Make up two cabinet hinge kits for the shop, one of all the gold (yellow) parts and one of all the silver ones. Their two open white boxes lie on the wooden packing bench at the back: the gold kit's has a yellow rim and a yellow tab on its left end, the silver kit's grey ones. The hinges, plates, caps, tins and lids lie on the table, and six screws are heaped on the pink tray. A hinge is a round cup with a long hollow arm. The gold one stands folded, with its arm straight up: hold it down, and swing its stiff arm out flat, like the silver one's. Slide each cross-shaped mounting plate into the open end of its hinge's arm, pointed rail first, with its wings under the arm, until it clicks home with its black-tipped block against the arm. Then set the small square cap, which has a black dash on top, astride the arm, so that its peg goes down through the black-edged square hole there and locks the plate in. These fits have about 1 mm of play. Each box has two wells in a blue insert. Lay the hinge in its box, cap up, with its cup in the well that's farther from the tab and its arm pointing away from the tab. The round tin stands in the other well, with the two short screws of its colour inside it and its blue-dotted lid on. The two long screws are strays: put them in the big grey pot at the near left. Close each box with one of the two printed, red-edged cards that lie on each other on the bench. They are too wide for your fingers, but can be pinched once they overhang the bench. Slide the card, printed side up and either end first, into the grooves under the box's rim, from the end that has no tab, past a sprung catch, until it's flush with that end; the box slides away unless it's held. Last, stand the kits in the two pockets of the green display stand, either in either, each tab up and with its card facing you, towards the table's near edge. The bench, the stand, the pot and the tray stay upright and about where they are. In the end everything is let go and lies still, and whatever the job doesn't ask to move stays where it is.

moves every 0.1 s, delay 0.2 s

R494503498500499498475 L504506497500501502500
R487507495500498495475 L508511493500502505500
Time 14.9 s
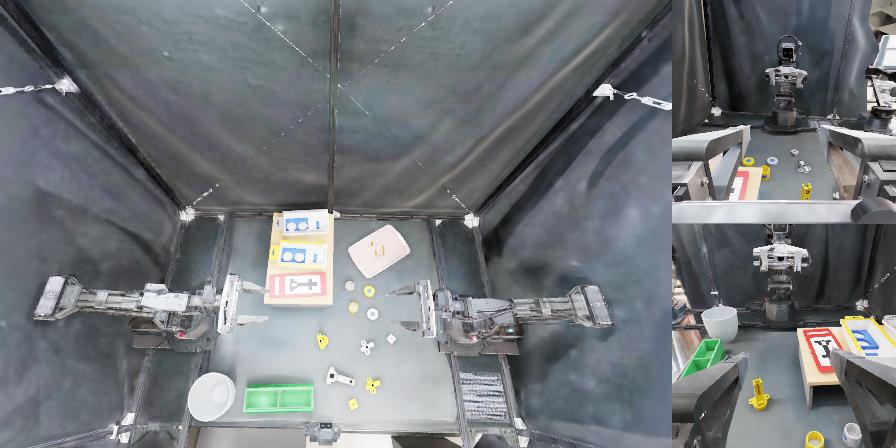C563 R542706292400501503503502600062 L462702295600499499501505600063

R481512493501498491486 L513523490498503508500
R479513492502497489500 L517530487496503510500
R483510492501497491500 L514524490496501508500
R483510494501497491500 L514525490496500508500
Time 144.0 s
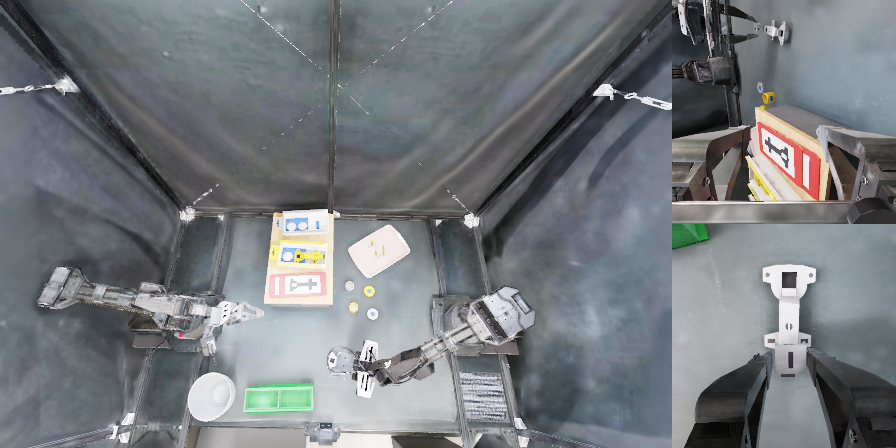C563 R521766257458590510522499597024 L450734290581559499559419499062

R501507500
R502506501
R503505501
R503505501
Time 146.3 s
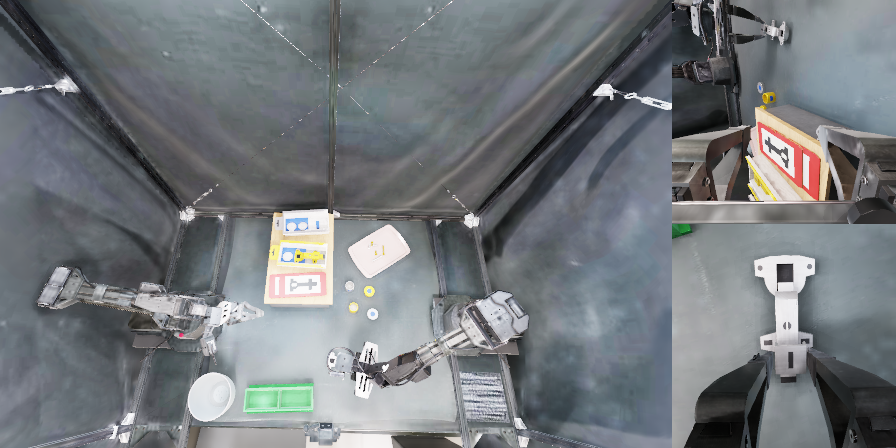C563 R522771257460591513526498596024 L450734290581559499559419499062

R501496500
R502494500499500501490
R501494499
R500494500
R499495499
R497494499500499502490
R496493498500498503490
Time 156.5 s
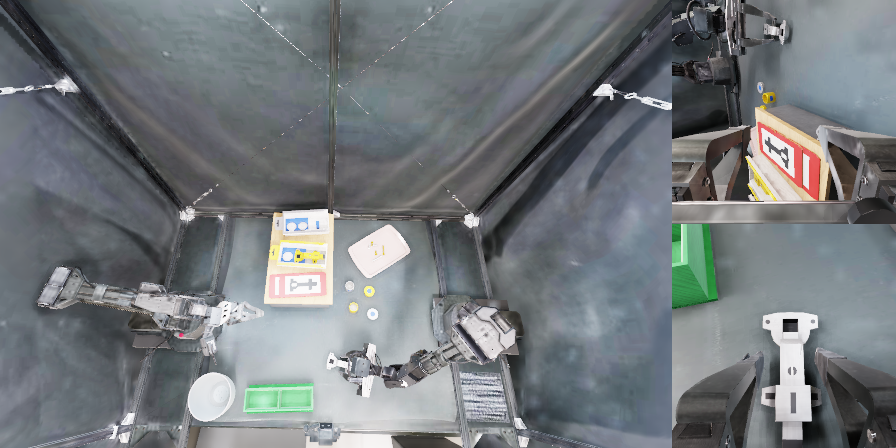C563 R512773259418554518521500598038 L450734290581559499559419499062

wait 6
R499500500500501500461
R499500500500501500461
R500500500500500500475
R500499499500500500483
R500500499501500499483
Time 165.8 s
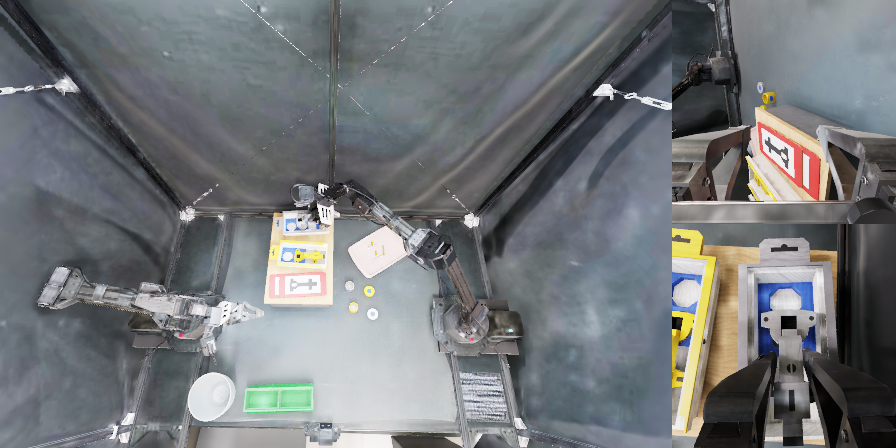C563 R482736376438579495493501600018 L450734290581559499559419499062

R502520500498500497490
R502519500498500497490
R502519500498501497490
R502519500498501497490
R502515500498500497490
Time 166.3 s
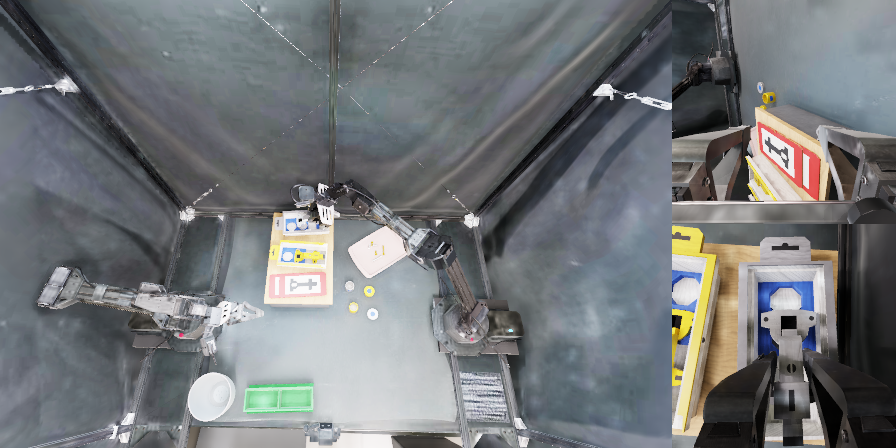C563 R482737376439579495492501600018 L450734290581559499559419499062

R501510500
R501504500
hold
R499497501
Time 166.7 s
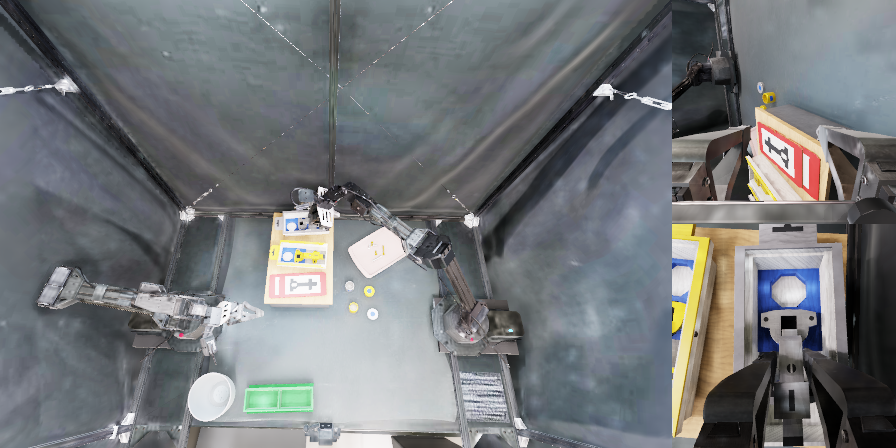C563 R483741376441580493492503600018 L450734290581559499559419499062

R499497501
hold
hold
hold
hold
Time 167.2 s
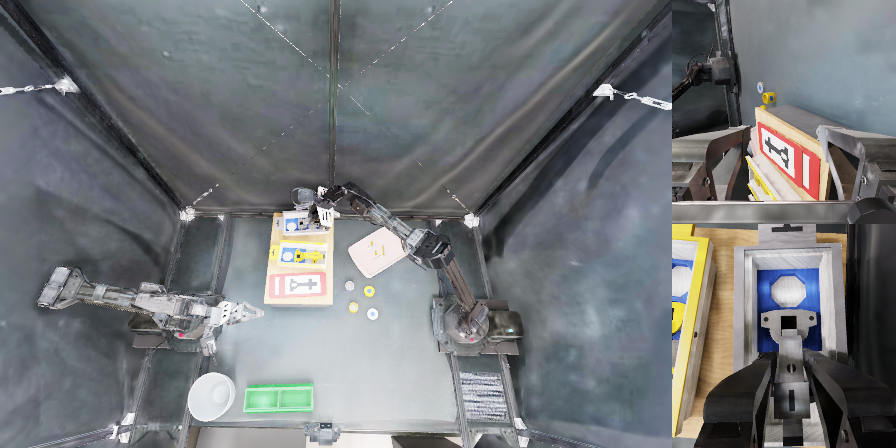C563 R482741376441581493492503600018 L450734290581559499559419499062

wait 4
R500502500
R500503500
R499503500
R500505500
R498506499
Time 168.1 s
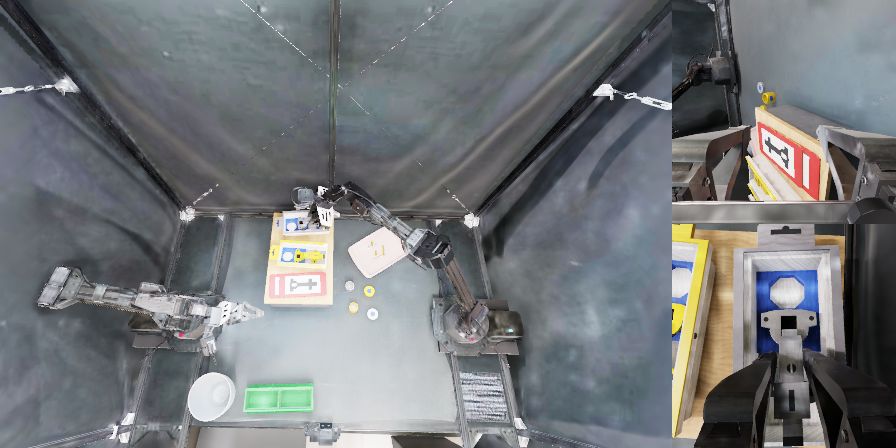C563 R482741376441580493493503600018 L450734290581559499559419499062

R497507498
R497507498
R498504499
R499503498
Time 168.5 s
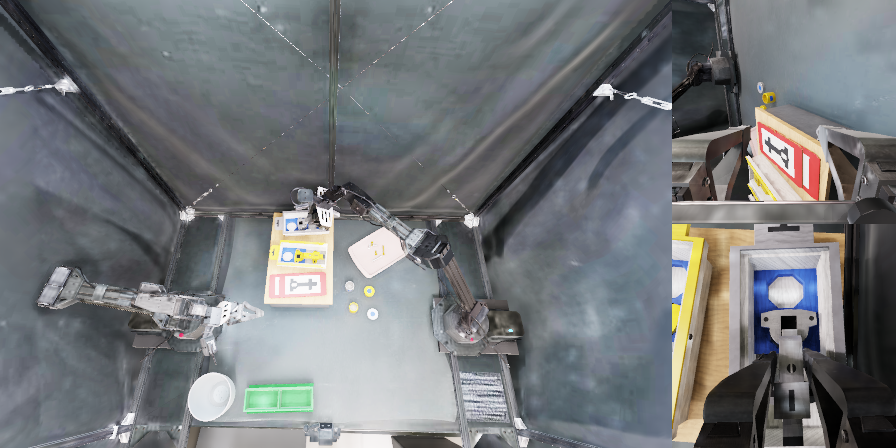C563 R482742377441580494493503600018 L450734290581559499559419499062

R499503498
R499503498
R499503498
R500503497
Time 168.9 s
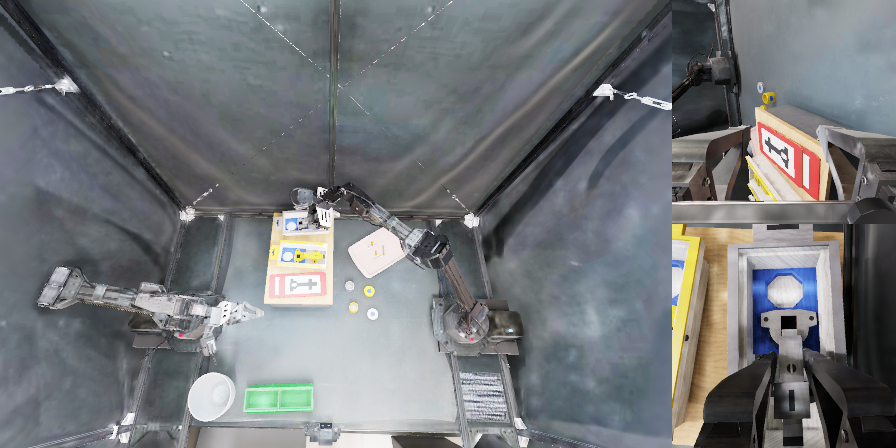C563 R482743377441580494493503600018 L450734290581559499559419499062

R500504497
R500503497
R500501498
R499500498
R499499498
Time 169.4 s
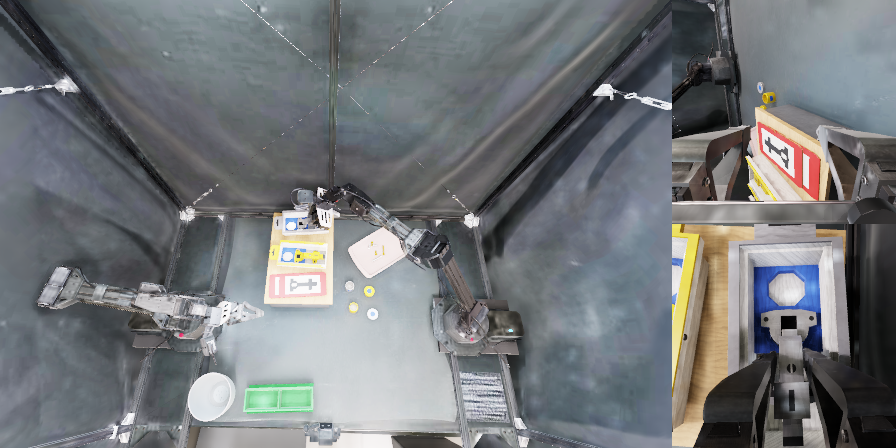C563 R482744377441580494493503600018 L450734290581559499559419499062

hold
R500499499499500500514
R500499499499500500511
R499499500500500500508
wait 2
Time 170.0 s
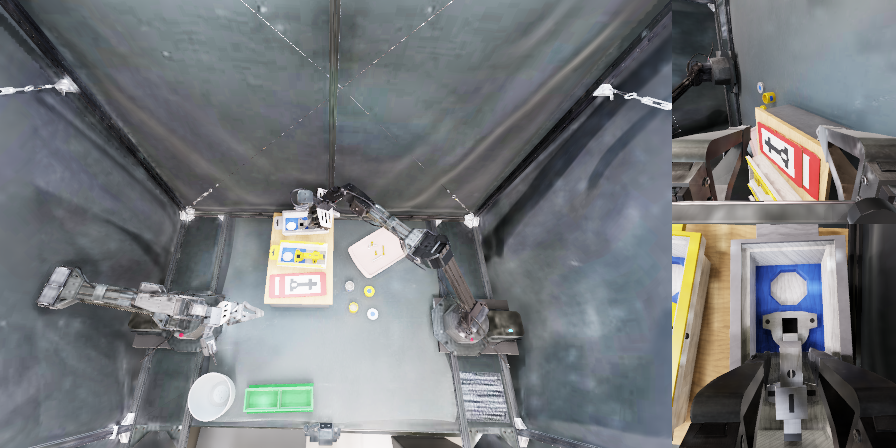C563 R482744376441581493493504600027 L450734290581559499559419499062

hold
hold
hold
R500493499500500501500
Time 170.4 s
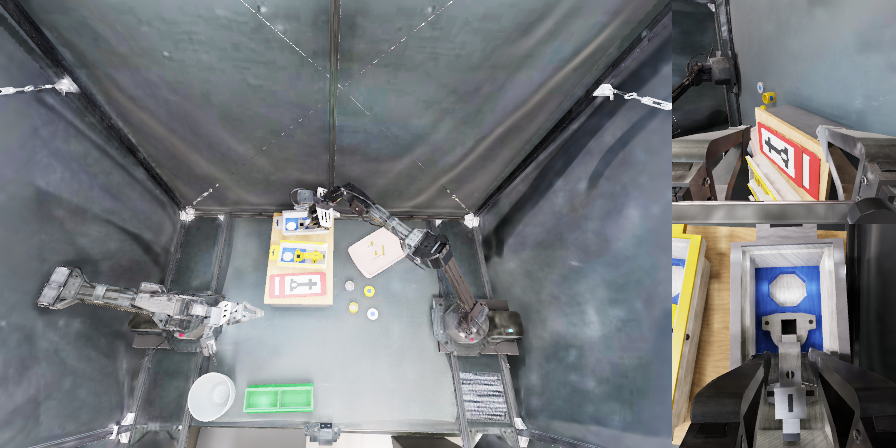C563 R482743377441580493493503600027 L450734290581559499559419499062

R500485499501500502500
R500468499503500504500
R500449499506500507500
R505450498505502505500
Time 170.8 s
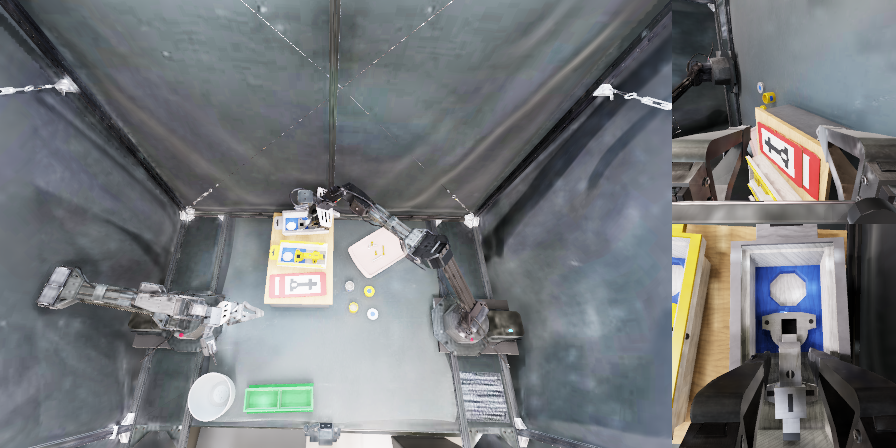C563 R482743377441580493493503600027 L450734290581559499559419499062

R510460496503504503500
R523480495499507497500
R533493493496510493500
R540502492494512491517
